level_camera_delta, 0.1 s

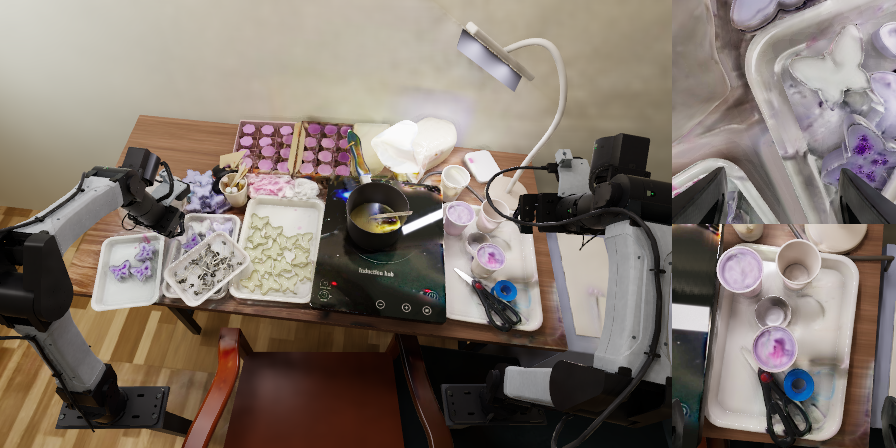R 403 615 402, 0 88 47, 100 0 0, 98. L -382 840 507, 9 98 20, 92 0 -40, 55. Camera 916, 2 85 53, 100 -3 0

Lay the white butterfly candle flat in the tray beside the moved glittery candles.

R500500500 L531490537497463500501
